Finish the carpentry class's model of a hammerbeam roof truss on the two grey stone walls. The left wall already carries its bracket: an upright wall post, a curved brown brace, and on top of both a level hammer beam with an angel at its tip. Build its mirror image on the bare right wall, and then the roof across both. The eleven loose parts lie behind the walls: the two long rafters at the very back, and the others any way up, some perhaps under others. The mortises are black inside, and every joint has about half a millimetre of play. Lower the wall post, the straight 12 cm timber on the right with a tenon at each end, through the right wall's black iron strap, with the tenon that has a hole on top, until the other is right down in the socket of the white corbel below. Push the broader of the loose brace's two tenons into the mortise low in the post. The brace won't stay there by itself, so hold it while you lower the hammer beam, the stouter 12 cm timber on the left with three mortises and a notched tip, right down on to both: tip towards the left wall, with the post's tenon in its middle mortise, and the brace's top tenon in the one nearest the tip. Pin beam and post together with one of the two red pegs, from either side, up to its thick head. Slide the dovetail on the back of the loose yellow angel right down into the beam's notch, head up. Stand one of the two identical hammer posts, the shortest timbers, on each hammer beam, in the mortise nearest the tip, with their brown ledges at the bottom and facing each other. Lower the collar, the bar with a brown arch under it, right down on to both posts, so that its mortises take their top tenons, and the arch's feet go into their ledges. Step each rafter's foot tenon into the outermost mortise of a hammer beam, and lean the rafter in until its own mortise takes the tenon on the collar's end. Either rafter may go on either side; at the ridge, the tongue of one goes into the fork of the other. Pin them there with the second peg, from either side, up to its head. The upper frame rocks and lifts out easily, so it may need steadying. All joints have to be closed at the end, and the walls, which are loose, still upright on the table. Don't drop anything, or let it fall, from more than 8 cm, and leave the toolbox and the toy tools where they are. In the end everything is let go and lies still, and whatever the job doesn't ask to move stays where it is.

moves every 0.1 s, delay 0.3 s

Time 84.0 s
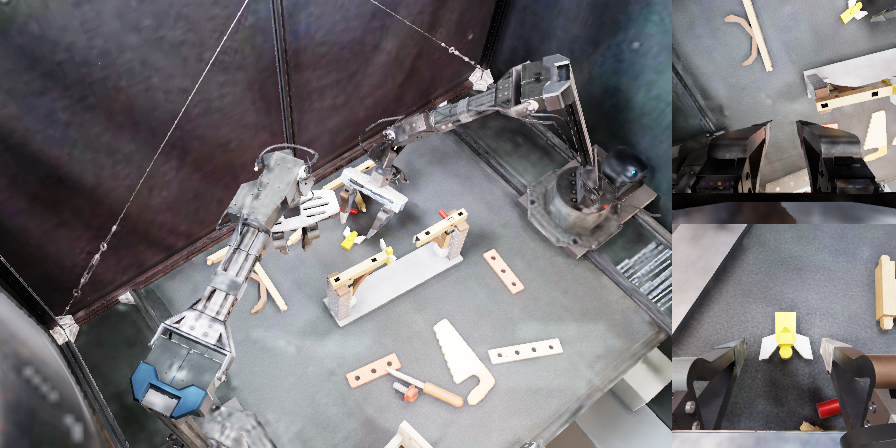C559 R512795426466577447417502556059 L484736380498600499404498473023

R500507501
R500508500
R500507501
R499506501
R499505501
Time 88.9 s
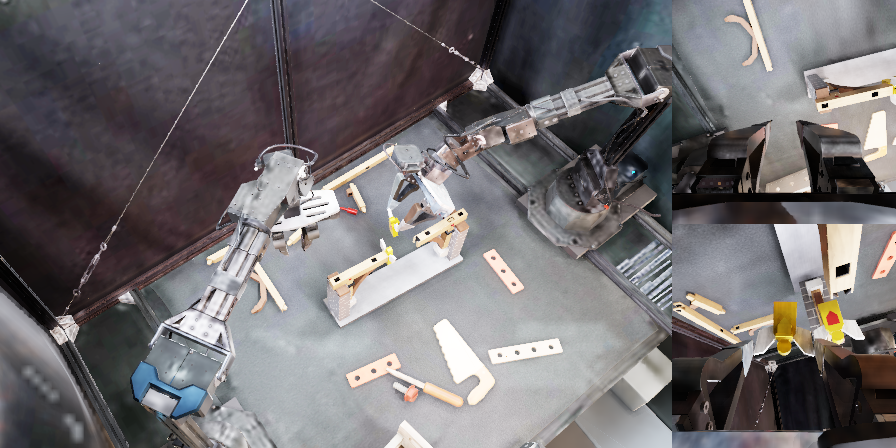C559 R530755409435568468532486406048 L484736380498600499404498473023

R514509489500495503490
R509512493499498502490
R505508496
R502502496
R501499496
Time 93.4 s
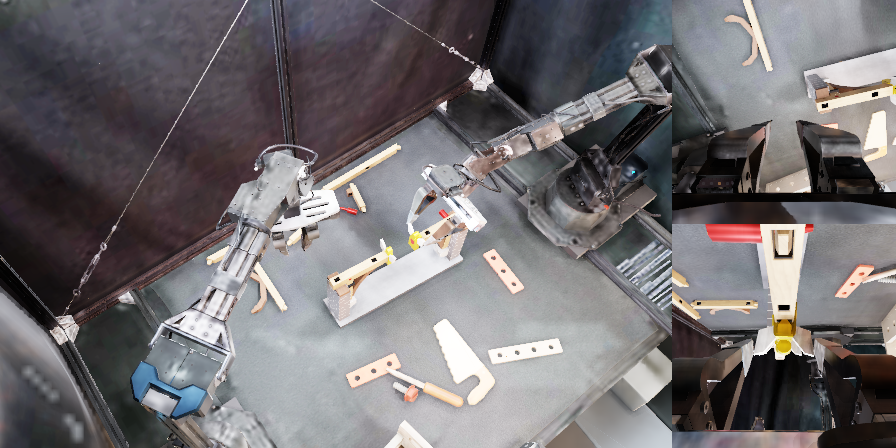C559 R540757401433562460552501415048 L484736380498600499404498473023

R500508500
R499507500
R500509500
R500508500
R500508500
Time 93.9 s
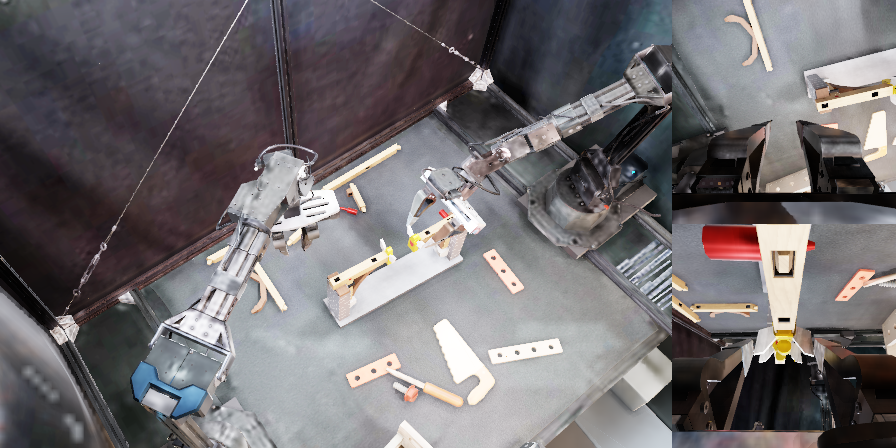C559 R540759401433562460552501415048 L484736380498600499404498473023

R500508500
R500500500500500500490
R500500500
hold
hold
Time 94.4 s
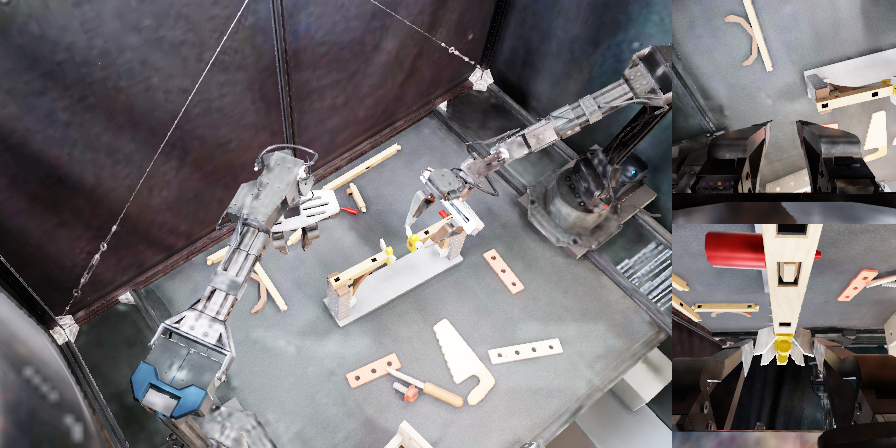C559 R540760401432561460552501414048 L484736380498600499404498473023

R501501499500500500514
R500501500500500500513
R500501500500500500510
hold
hold
hold
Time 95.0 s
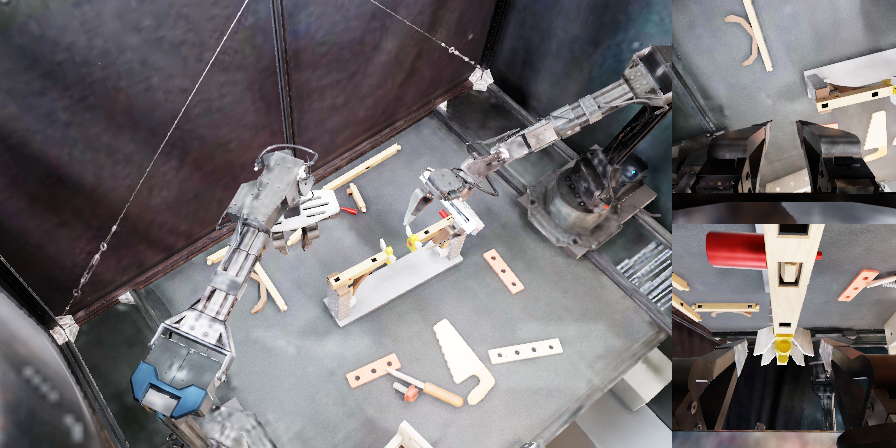C559 R540760402432561460552502414058 L484736380498600499404498473023

R500500500
hold
R502498501
R503495502
R504494502
R505492502
R505491504
R505492503
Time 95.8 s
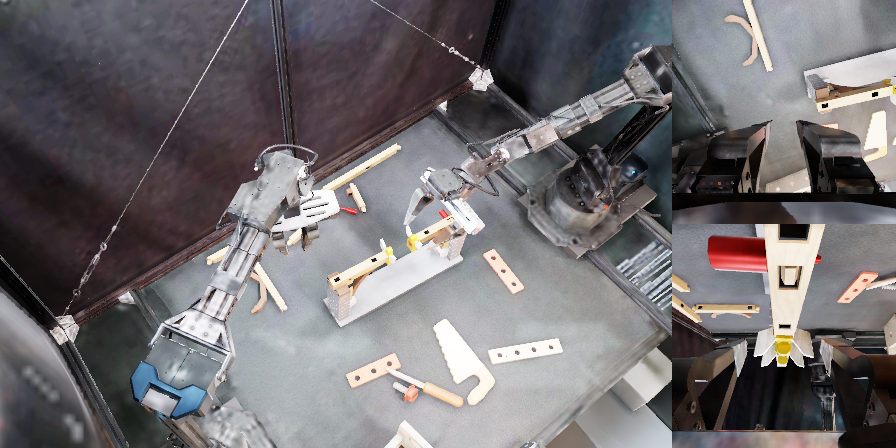C559 R540760402432562460552502415058 L484736380498600499404498473023

R506492504
R506491503
R505492504
R505493503
R506492504
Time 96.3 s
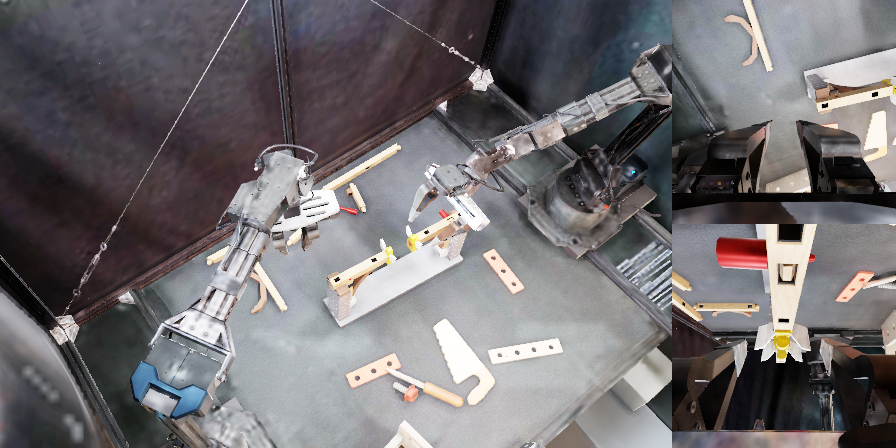C559 R542758403432562460552502415058 L484736380498600499404498473023

R505493504
R503494503
R502496501
R501497501
R500497500
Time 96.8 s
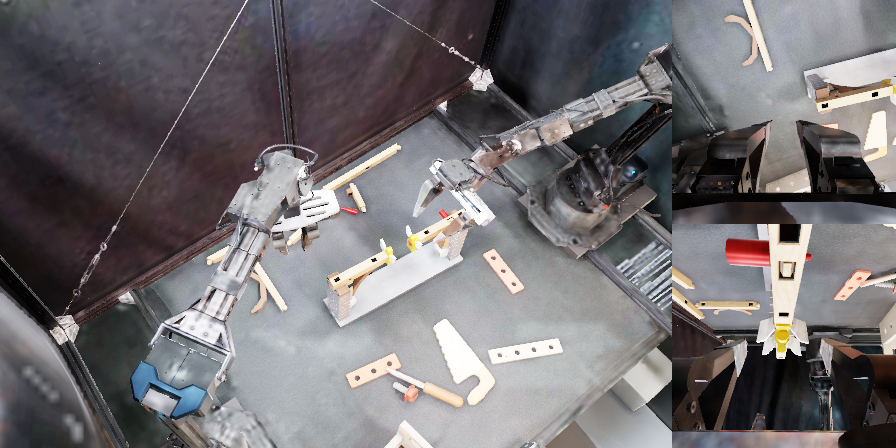C559 R544756404432562460552502415058 L484736380498600499404498473023

R501497500
R500497500
hold
hold
hold
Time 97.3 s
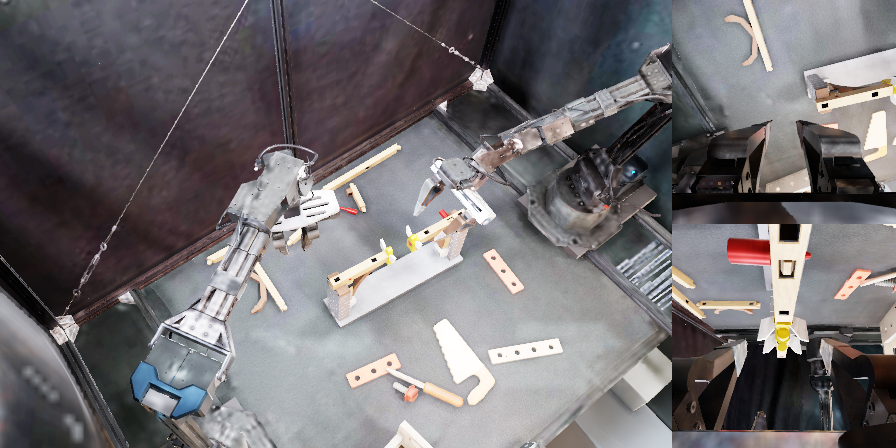C559 R544755404432561460552502414058 L484736380498600499404498473023

R498492502502497501500
R496486504505494502500
R492480508511489503500
R489480512515485504500
R487491519522481502500
R484503525527479500500
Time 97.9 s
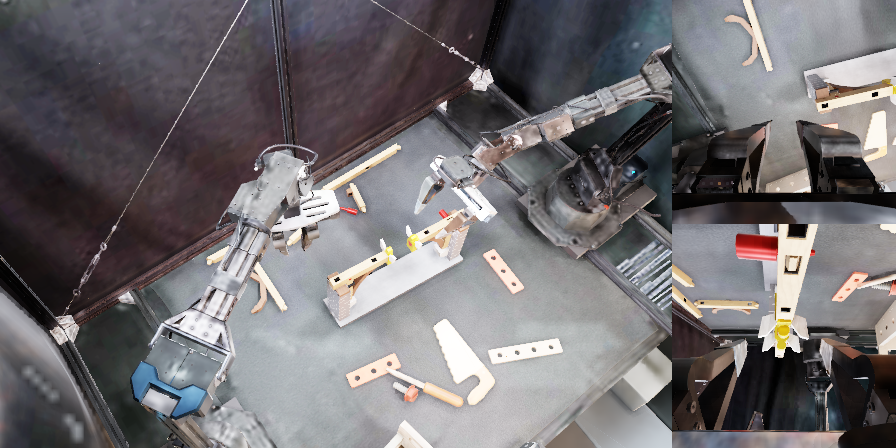C559 R544753405434563459556505417058 L484736380498600499404498473023

R481516532532477497500
R480522536534475495500
R477527541534474494500
R475529544533474493500
R472532546532473492500
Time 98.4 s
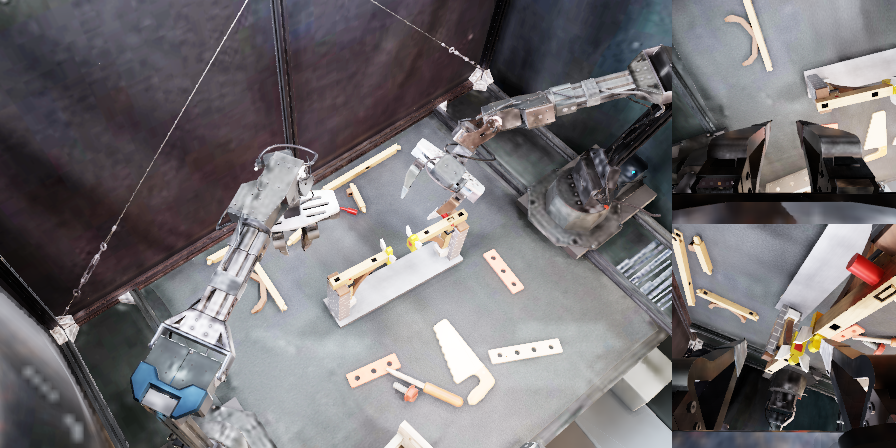C559 R539753415446577467578531446058 L484736380498600499404498473023

R469533547531472491500
R466534547529473489500
R464534546527474488500
R466532541522479487500
R469531536519484486500
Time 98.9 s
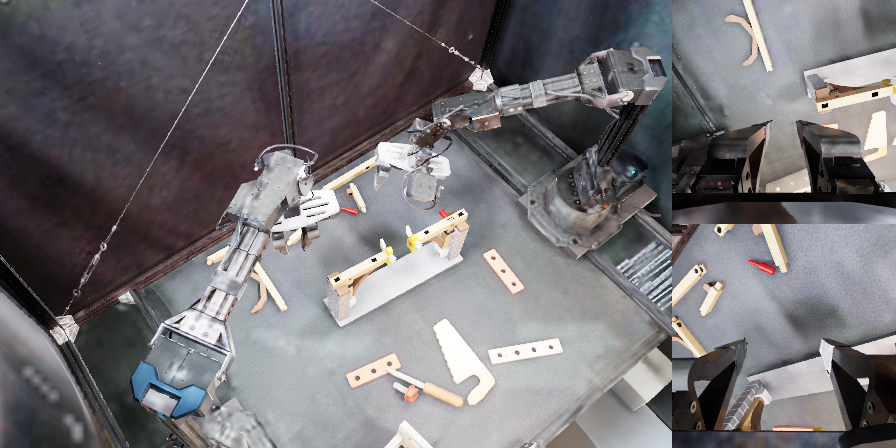C559 R528767434466594490594534502058 L484736380498600499404498473023

R477529525513490486500
R483527516509494487500
R490524509505497491500
R494521504503499494500
R497512502502499497500
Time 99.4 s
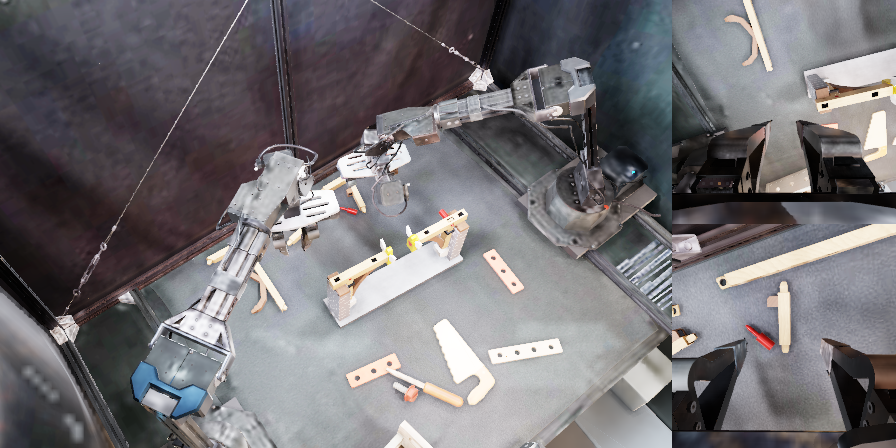C559 R516782449487598511594509534058 L484736380498600499404498473023

R498504500
R497498500
R497496500
R497496499
R498496499
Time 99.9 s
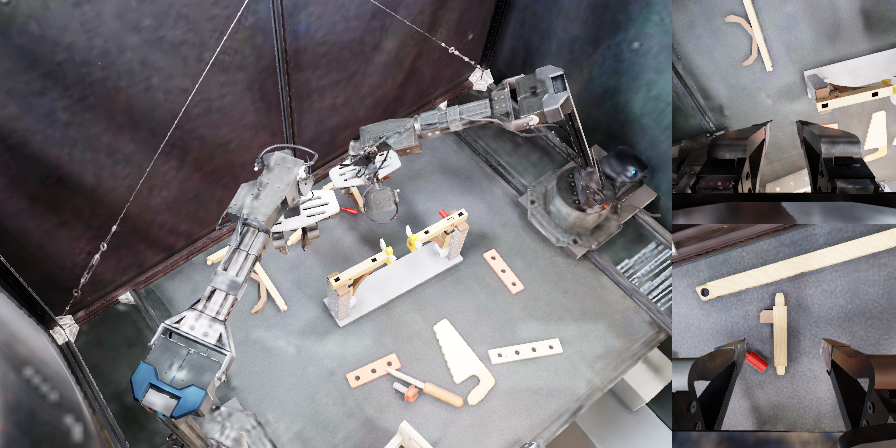C559 R515790451495599515594500535058 L484736380498600499404498473023

R498497499
R499497499
R500499499
R500499499
R499499499
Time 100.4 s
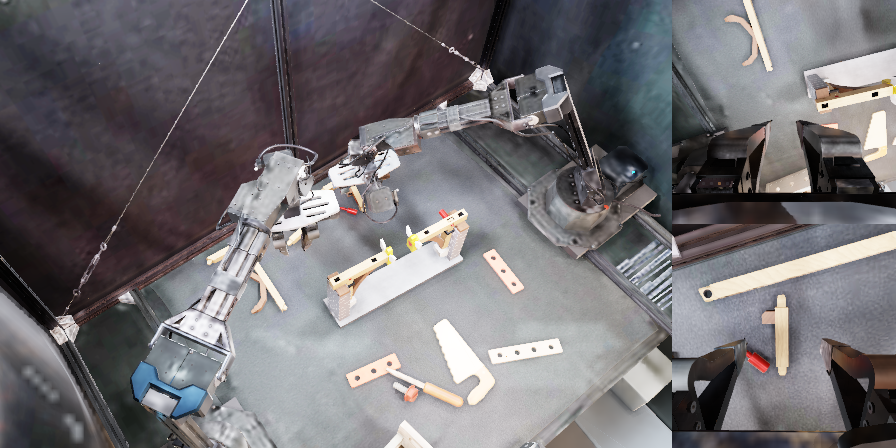C559 R514789452494599515594500535058 L484736380498600499404498473023

hold
hold
R500499500500500501477
R499499500500500501477
R500499499500500500487
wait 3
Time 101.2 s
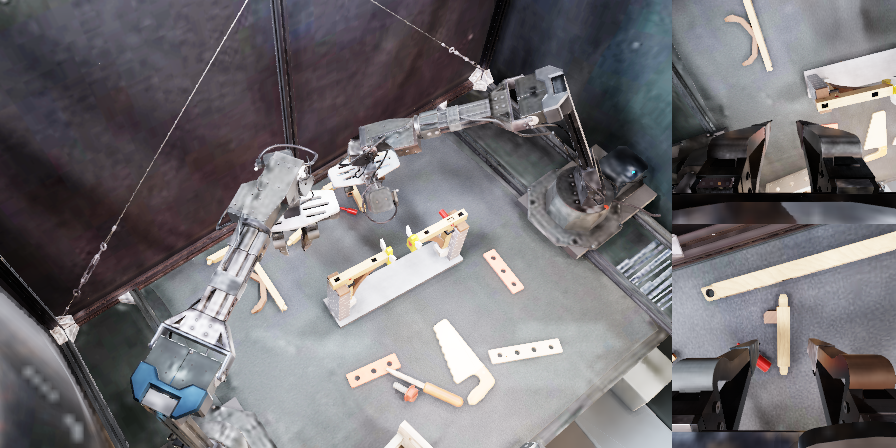C559 R514789451494599515594500535037 L484736380498600499404498473023

hold
R500502500
R499505500499500501500
R499505500
R501508500
R502511501
R503511501
R504514501
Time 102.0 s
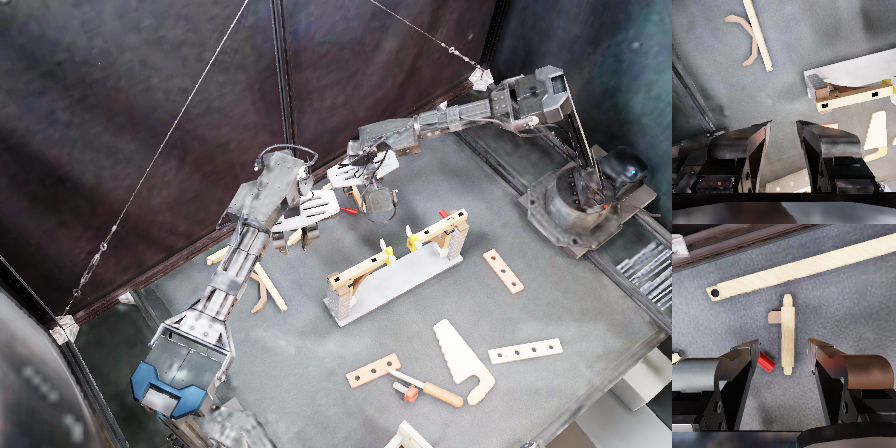C559 R513789451492599515593502535037 L484736380498600499404498473023

R504516501
R505516501
R505516501
R505517501
R505516501
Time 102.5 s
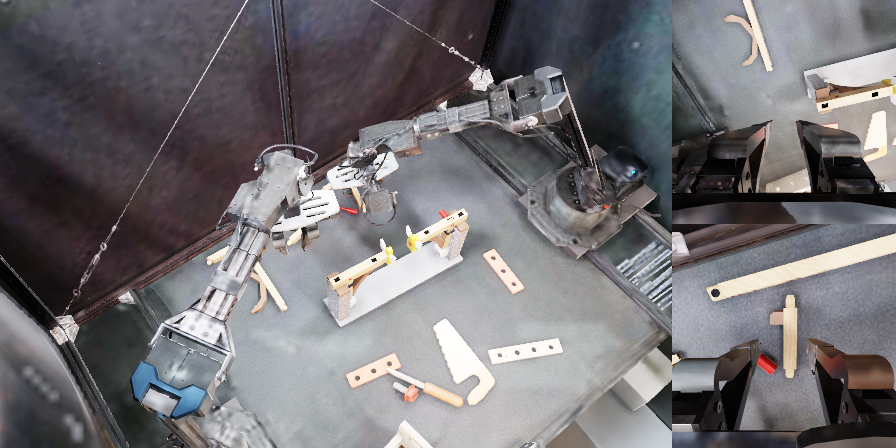C559 R513791451491599514593503536037 L484736380498600499404498473023

R504515501
R504517501
R504516501
R504516501
R504516501
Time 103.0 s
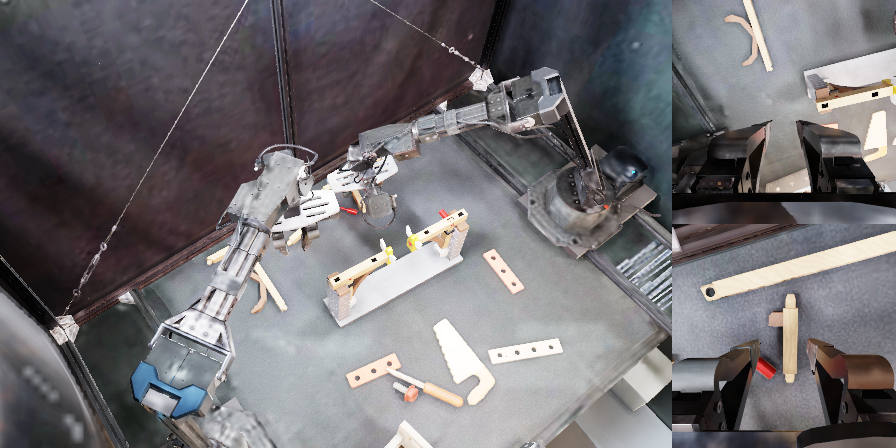C559 R513794451491599514593503536037 L484736380498600499404498473023

R505516501
R505514501
R506513501
R505511502
R505510502
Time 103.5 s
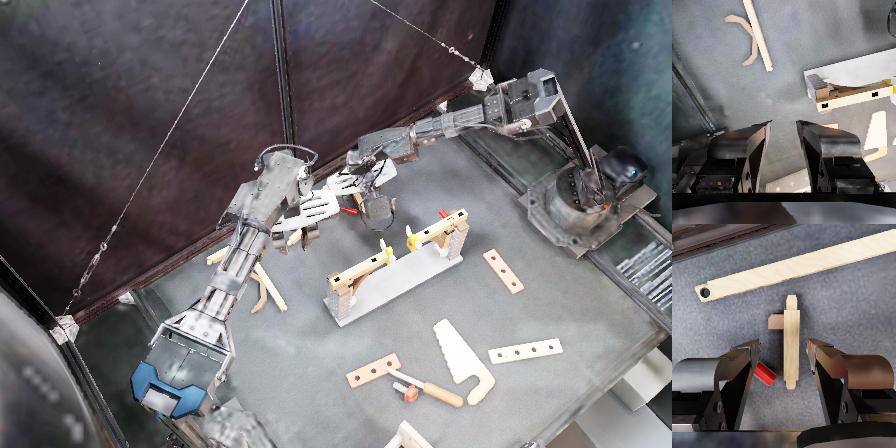C559 R513797451491599514593503536037 L484736380498600499404498473023

R505509501
R505508501
R505508501
R503507501
R502504501
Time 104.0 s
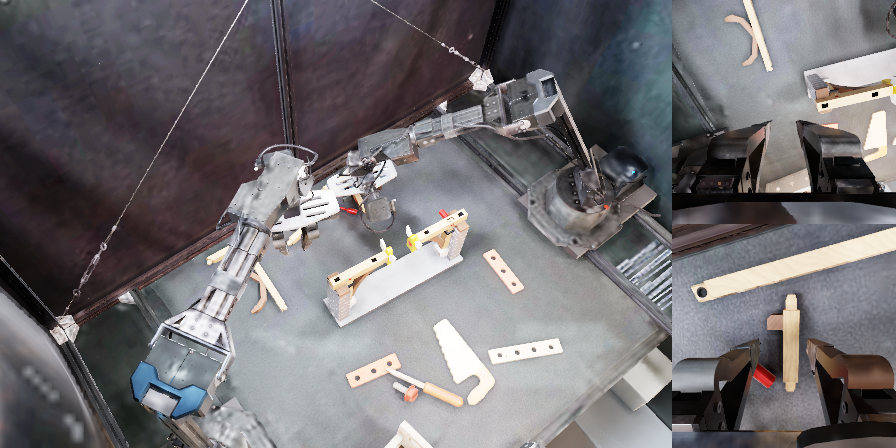C559 R513798451492599514593503536037 L484736380498600499404498473023

R502502501
hold
hold
hold
hold
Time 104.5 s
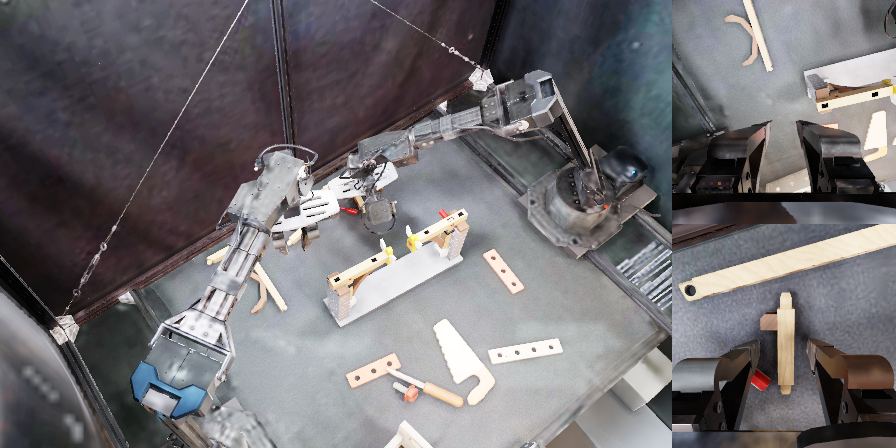C559 R514800451493599514593501536037 L484736380498600499404498473023

R500500500500500500463
R499500500500500501463
R499500500500500501478
R500499500500500500489
R500499500500500500489
R500500500500500500489
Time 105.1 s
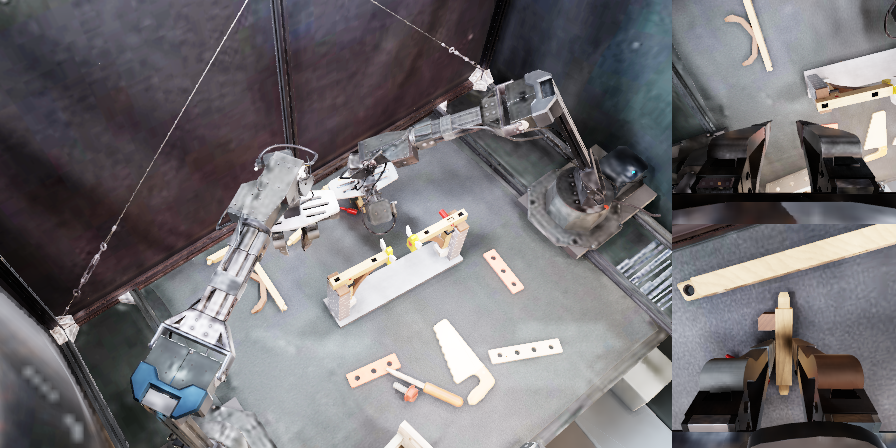C559 R514800451493599514593501536012 L484736380498600499404498473023

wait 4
R500492501
R500485501
R502477506501502500490
R502469510502503501490
R512467521501510499490
R522469529499516497490
R527469506486521494490
R529470478473524492490
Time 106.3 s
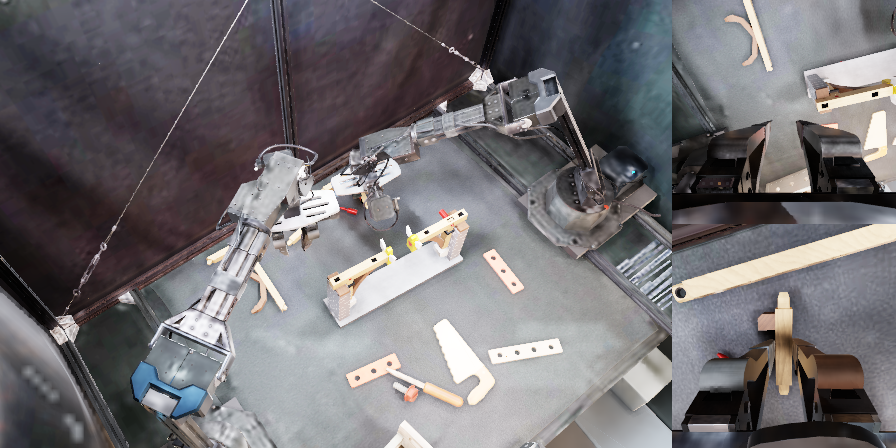C559 R517797453497599516594498533012 L484736380498600499404498473023

R517463448464521495490
R504456432460516498490
R494448428459510502490
R489443429459507504490
R488436435459503505490
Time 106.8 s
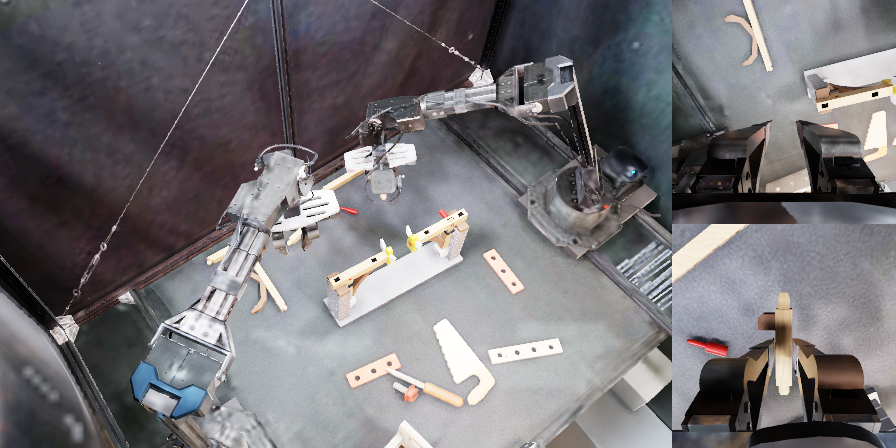C559 R528786447510598484599491504012 L484736380498600499404498473023

R490431438459500505490
R497429444460495505490
R503428450461492506490
R513436461465487505490
R520444469468484504490
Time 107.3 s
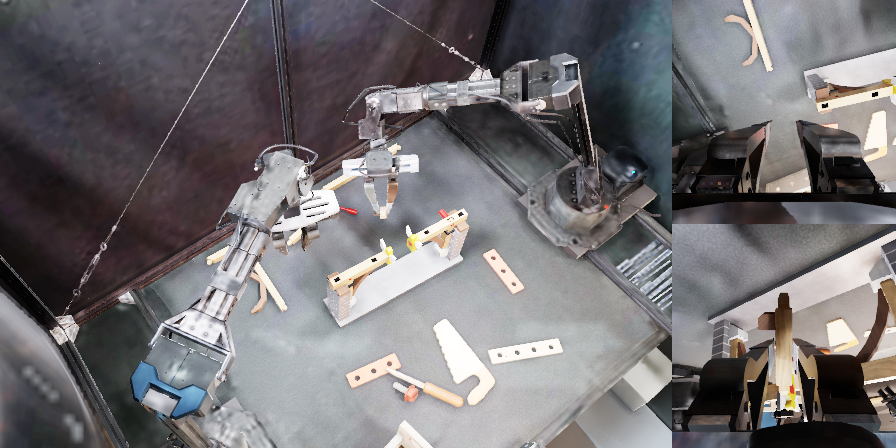C559 R526765418507571430600492501012 L484736380498600499404498473023

R527458480473481502490
R531472487477480500490
R534488495483479497490
R535498500487478496490
R529509502491482495490
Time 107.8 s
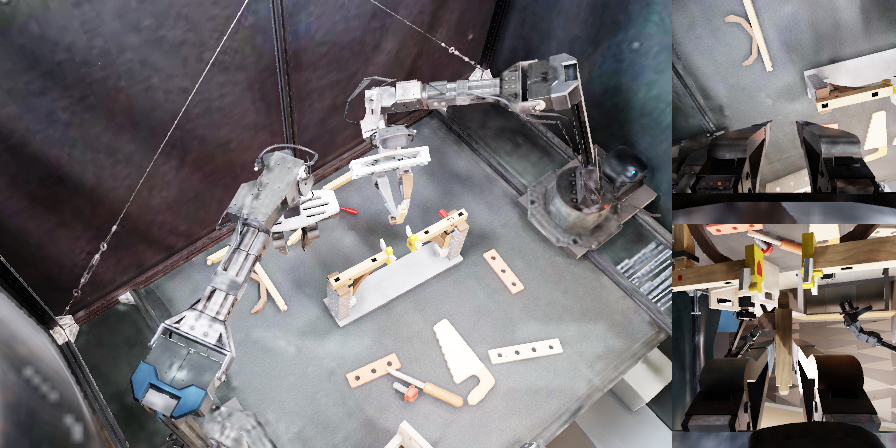C559 R533744405522533408597500523012 L484736380498600499404498473023

R523516502494486496490
R513519501496492497490
R507519500497496498490
R504512499498498499490
R502506498
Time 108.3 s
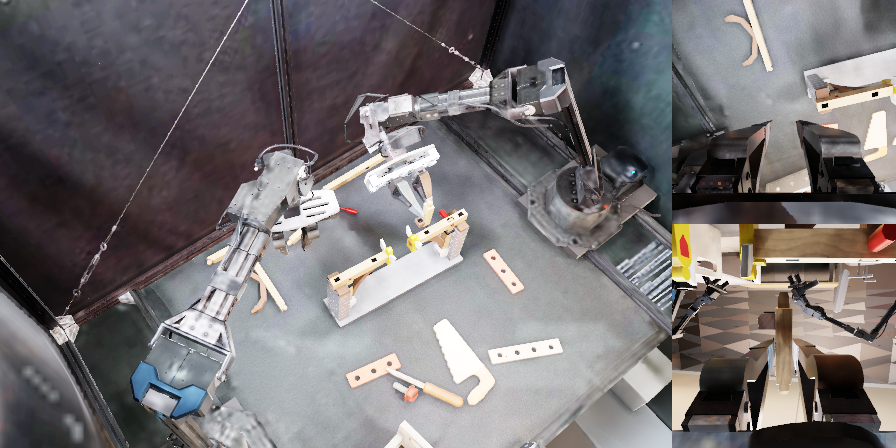C559 R545746405546519413589500547012 L484736380498600499404498473023

R501502498
R501501498
R500501498
R500501498
R501499498
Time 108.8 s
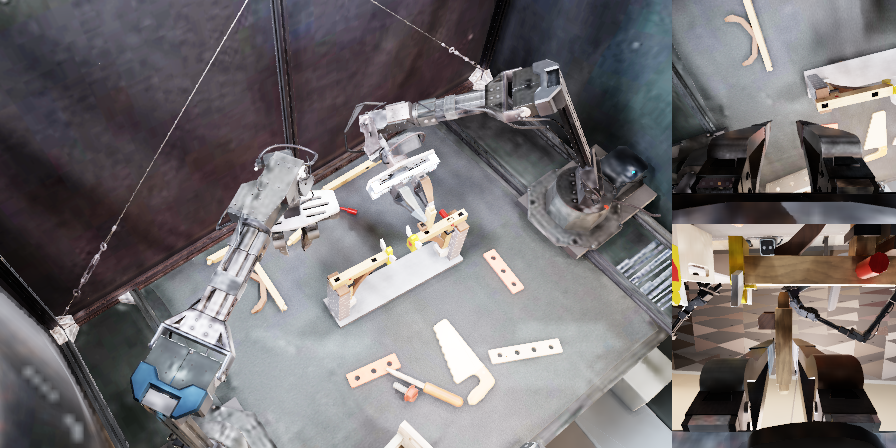C559 R546749406548518414588500548012 L484736380498600499404498473023

R500499498
hold
hold
hold
hold
R500500500
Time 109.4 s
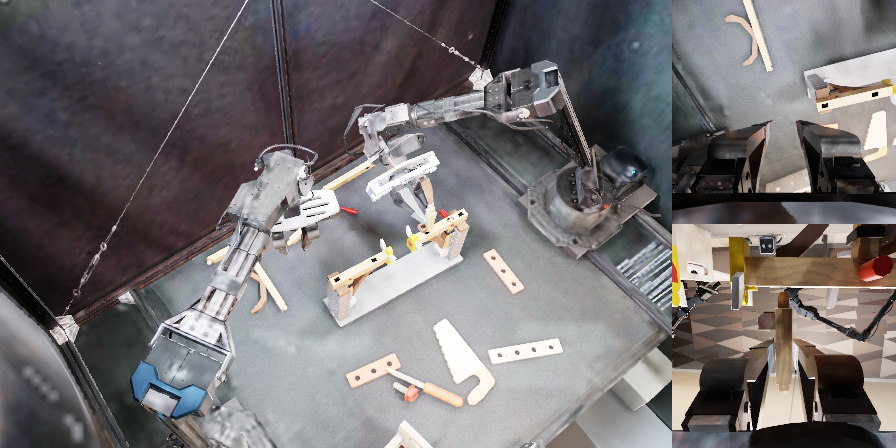C559 R547750405548516414587500549012 L484736380498600499404498473023

R501501500
R501503500
R501505500
R500506500
R500507500
R500508500
R500507500
R500507500
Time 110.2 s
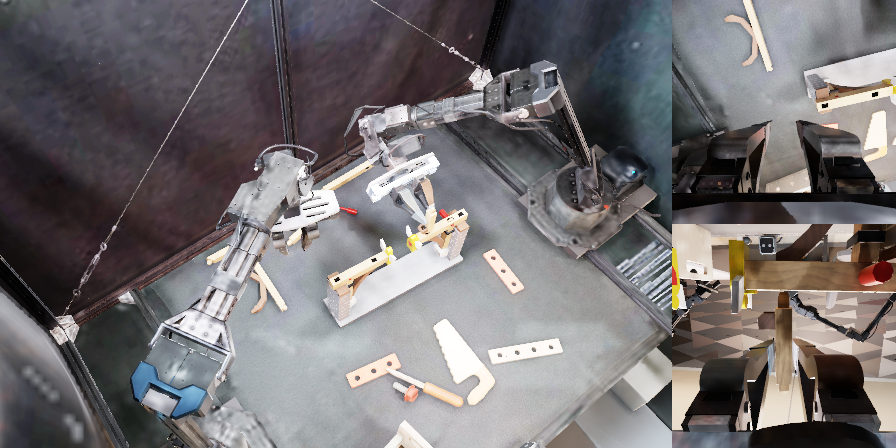C559 R547751405548516414587501549012 L484736380498600499404498473023

R501507500
R500508500
R500507500
R500507500
R500508500
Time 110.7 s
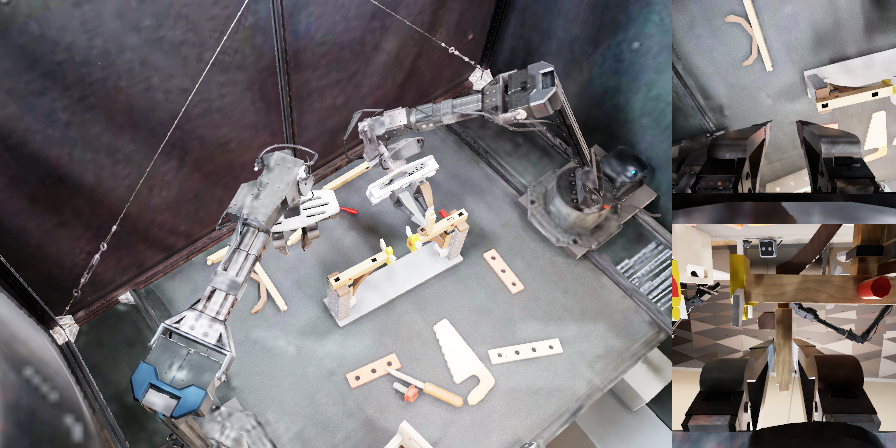C559 R547753405548516414587501549011 L484736380498600499404498473023

R500507500
R500500500500500500490
hold
hold
hold
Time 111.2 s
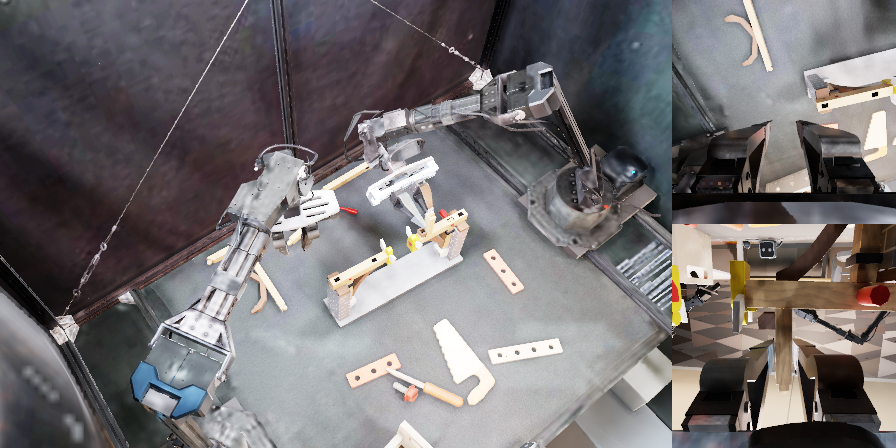C559 R547754405548515414587501549011 L484736380498600499404498473023

R500501500500500500514 L500500500501500500514
R500501500500500500514 L500500500500500500514
R500501500500500500511 L500500500500500500508
hold
hold
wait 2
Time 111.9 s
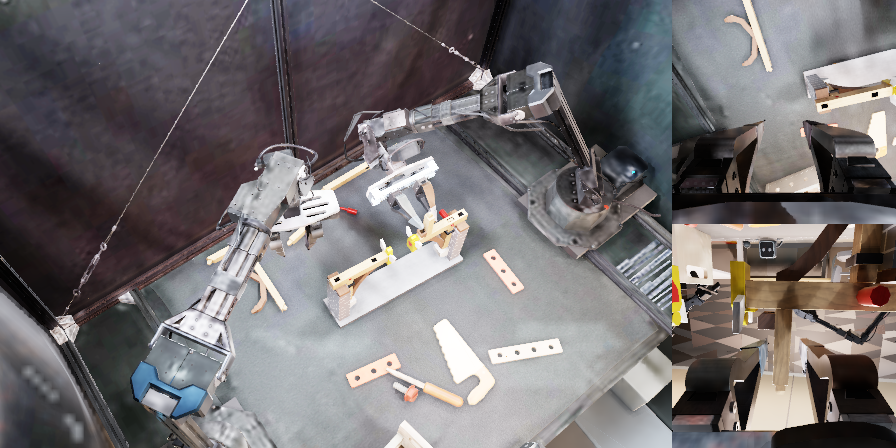C559 R547754405548515414587501549024 L484736380498600500404498473036

R495498507 L500508506499505501500
R491497514 L500518513498510501500
R487494523 L499529522497517501500
R484493530 L497536528496520501500
R488494522 L496543537496523501500
R494496513 L497548543496526500500
R497497505 L497549549498527499500
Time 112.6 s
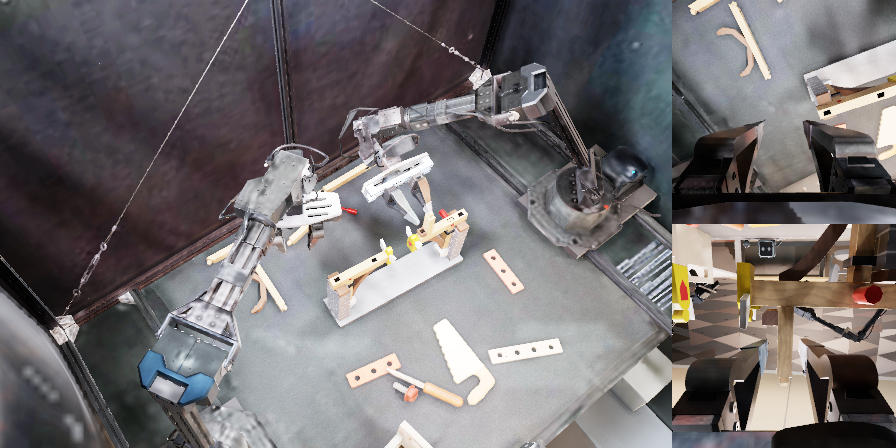C559 R544753409549514414587502550024 L484743385497600497401497489036

R499498502 L497547552499527498500
R499498503 L496544553501526497500
R499498502 L497542553503524497500
R499498502 L497536549504521497500
R499498501 L497531546505519497500
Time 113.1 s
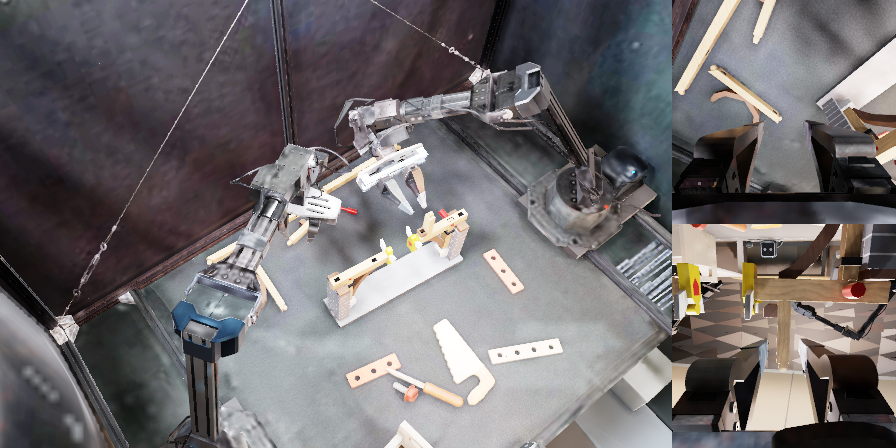C559 R542753413549514414587502549024 L483765403495600493405498531036

L498525539505515497500
L498522535505512497500
L498518525504508498500
L499516518504505498500
L500508511503502499500
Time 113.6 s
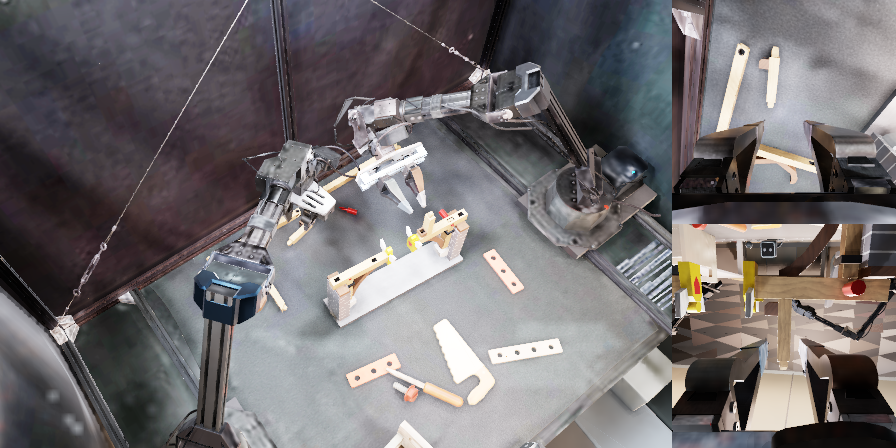C559 R542752413549515414587501550024 L481782421497600498419499559036

L500500507
L500496504
L500494504
L501493504
L500494504
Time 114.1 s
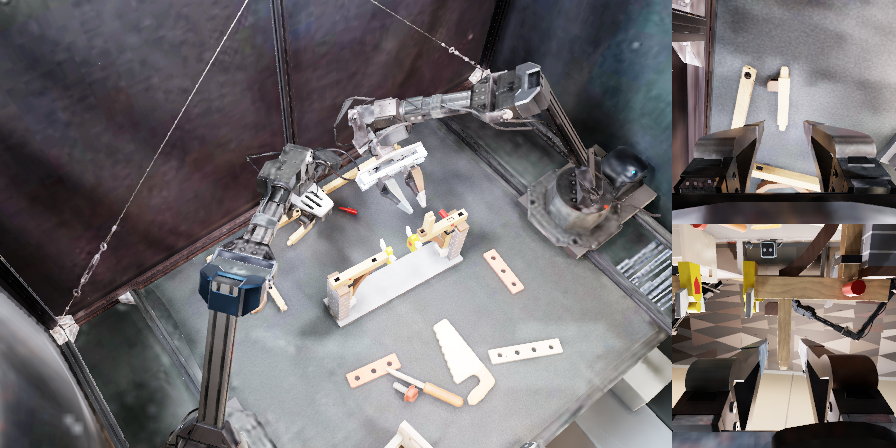C559 R542752413549515414587501550024 L481789425498600500423499564036

L500494504
L500495503
L500496502
L500498500
L500498500
L501498500
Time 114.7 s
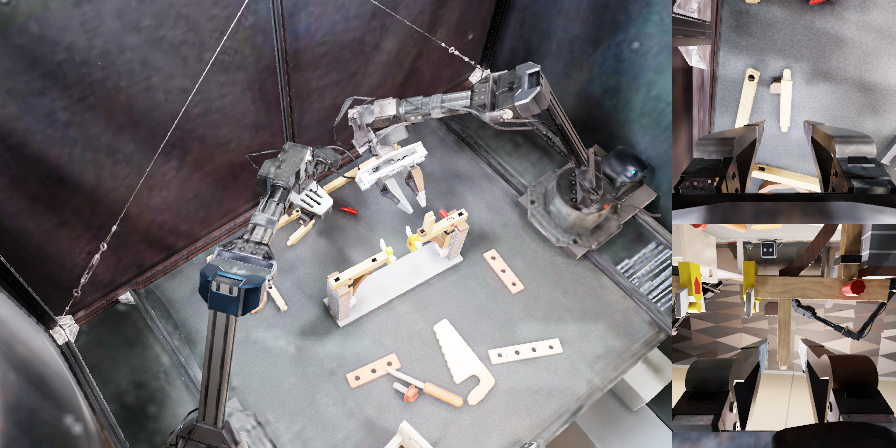C559 R542752413549515414587501549024 L481788426498600501423498564036

L500498500
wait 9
L499503499
L500506498
L500506498
L499507498
L500509498
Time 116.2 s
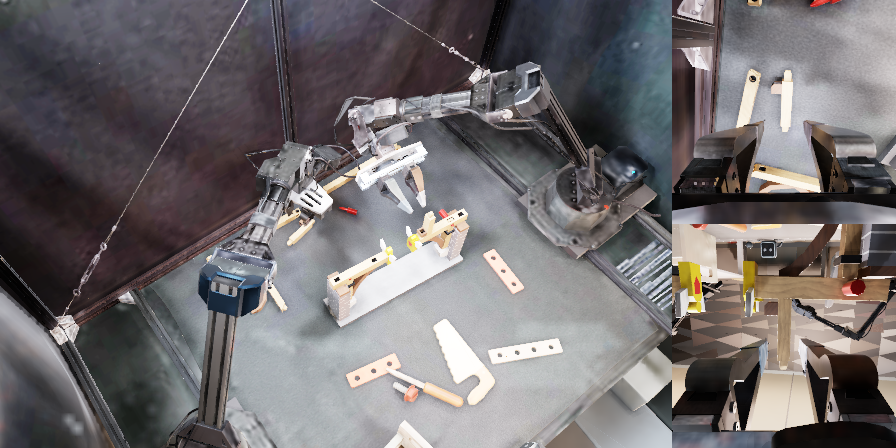C559 R542752413549515414587501549024 L481788427499600502423498564036

L500509498
L499510498
L499512498
L500513497
L500514497
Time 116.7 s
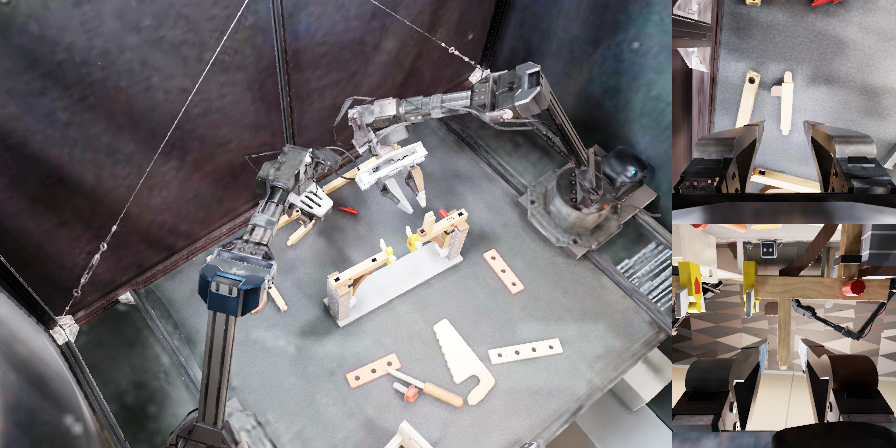C559 R542752413549515414587501549024 L481789427499600503423498564036

L499515497
L499515497
L499518496
L499519496
L498520496497500500500
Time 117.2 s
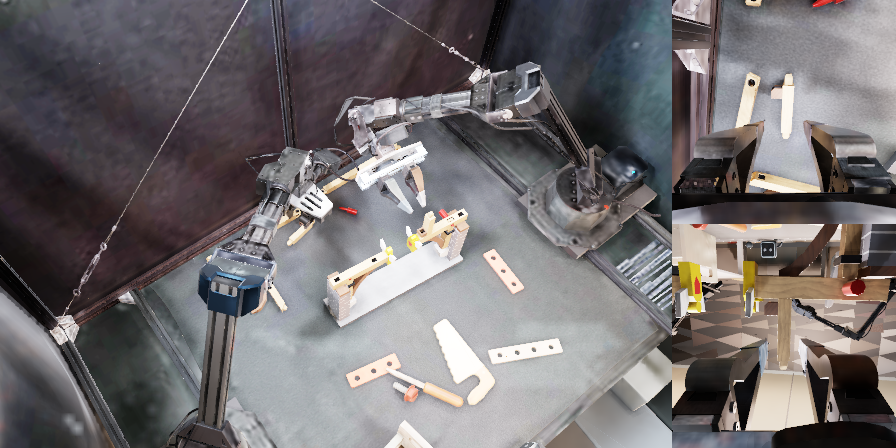C559 R542752413549515414587501549024 L481791427499600504423497564036

L498519496497500500500
L499520496497500501500
L498519496497500501500
L497519496497500501500
L497520496497499501500
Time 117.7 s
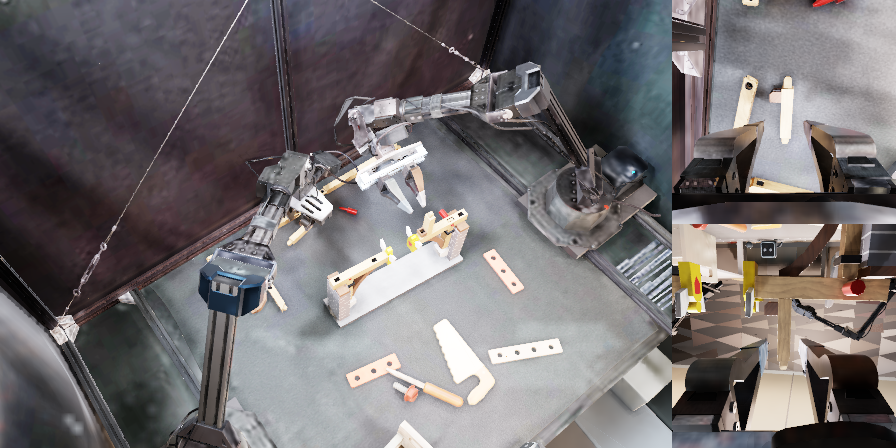C559 R542752413549515414587501549024 L482793427500600504423497564036

L497520496497499501500
L497520496497500501500
L498520496
L498519496497500501500
L498518496497500501500
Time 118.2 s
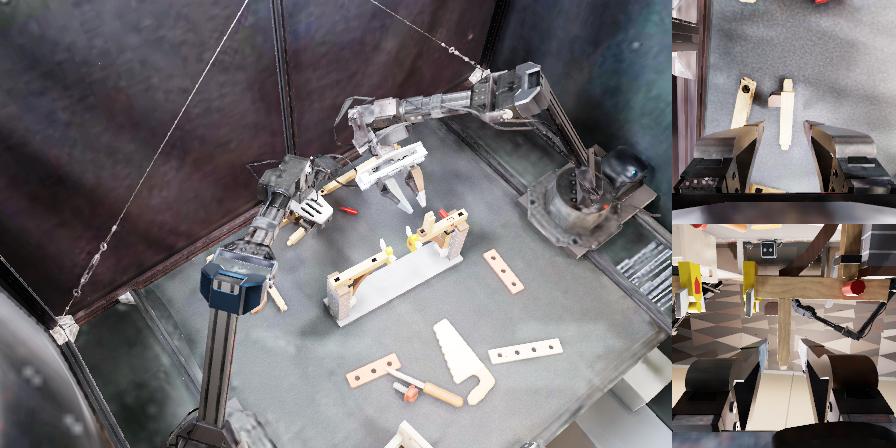C559 R542752413549515414587501549024 L482796427500600504423497564036

L497516496
L498515496
L498514495497500501500
L498512496
L497512496
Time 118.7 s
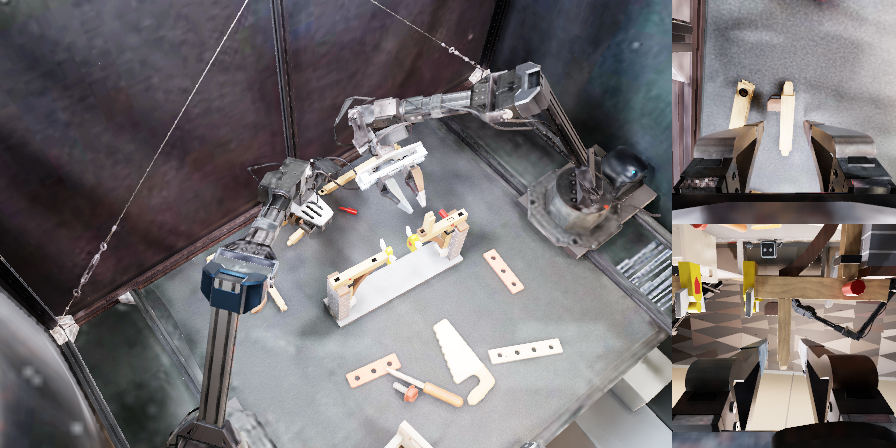C559 R542752413549515414587501549024 L482799427500600504423497564036

L497513495497500501500
L498510496
L499506498
hold
hold
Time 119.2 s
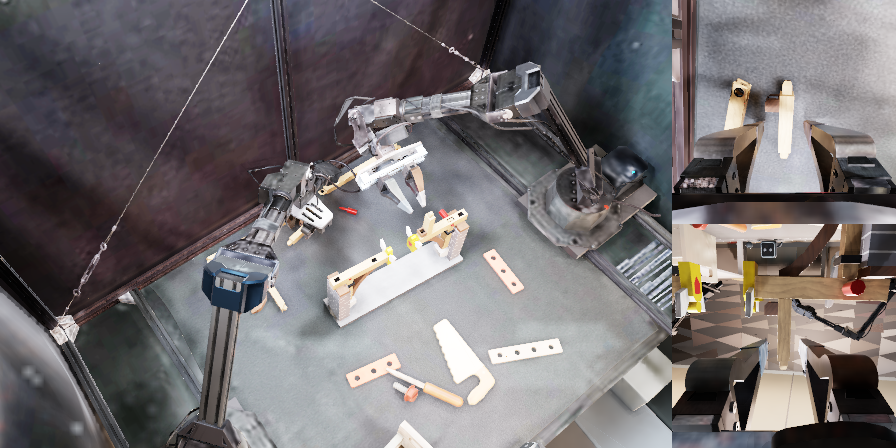C559 R542752413549515414587501549024 L481801426499600502423498564036

hold
hold
hold
L500499500500500500463
L500499500500500500463
L499499501500499500478
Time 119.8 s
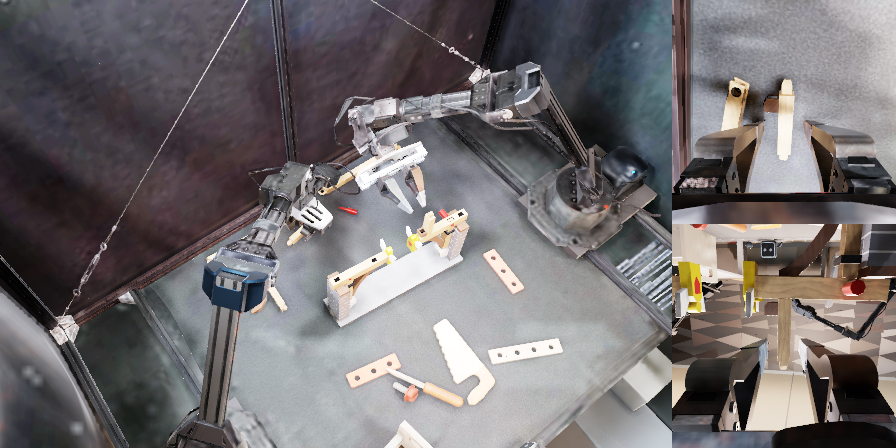C559 R542752413549515414587501549024 L481802426499600501423499564036

L500500500500500500489
L500500500500500500489
L500499501500500500489
hold
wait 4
L500488500
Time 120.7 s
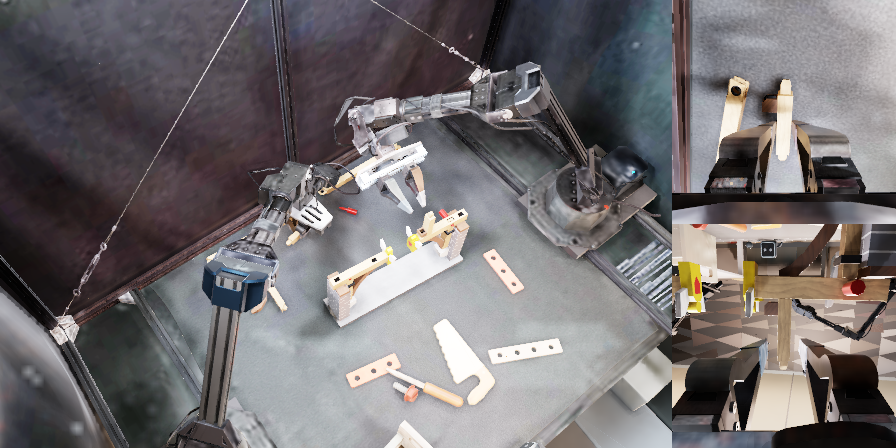C559 R542752413549515414587501549024 L481802426499600501423499564012

L499478498
L491473485498503504490
L485469473496506507490
L476471454491511515490
L471474440488516520490
L470467440489523527490
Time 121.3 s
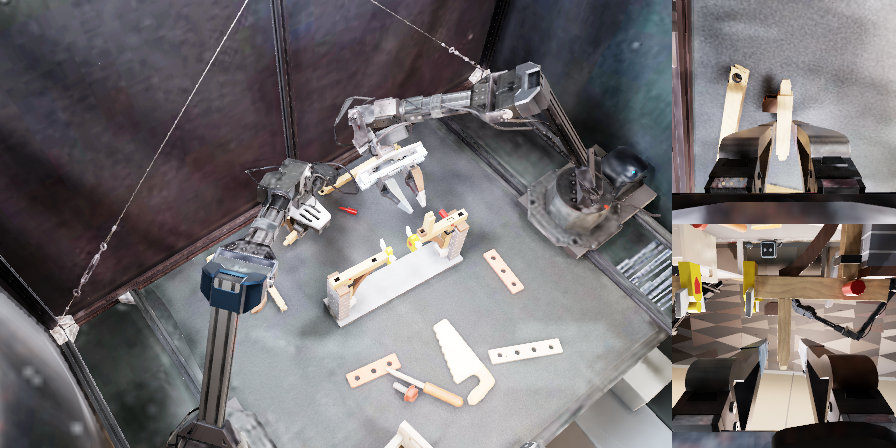C559 R542752413549515414587501549024 L479798423496600498424499565012

L470461446491528531490
L475450465495530534490
L479445479499531536490
L490436495504530537490
L499430506508530537490
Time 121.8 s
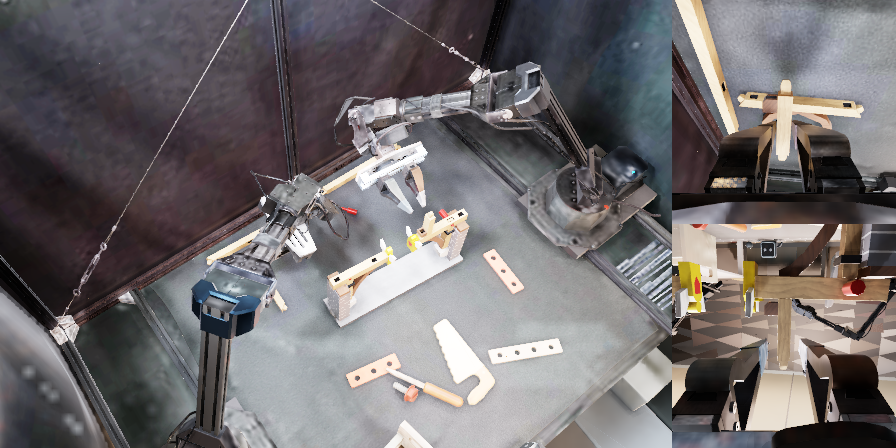C559 R542752413549515414587501549024 L464785402459591490449487585012

L513427512512528536490
L523426515514527534490
L534428513515525531490
L542430509516524529490
L551435503516523527490
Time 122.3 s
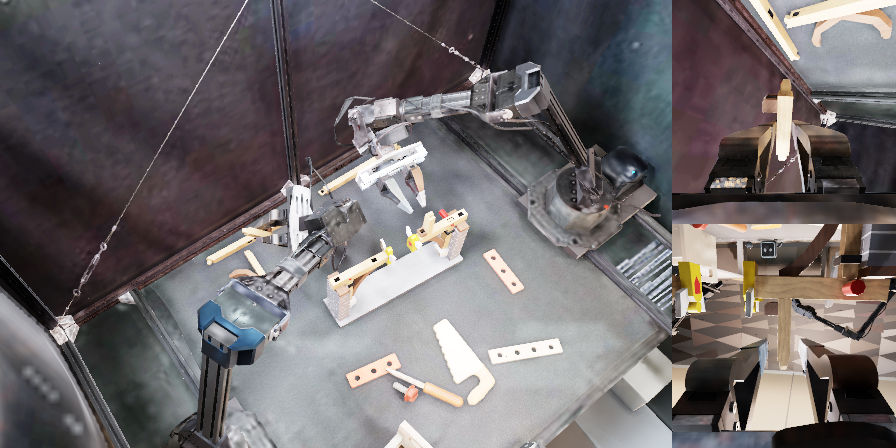C559 R542752413549515414587501549024 L462757403421556524503466594012

L558439498516522526490
L565450490514522525490
L570459484512523524490
L573481477505523523490
L573500471500522523490
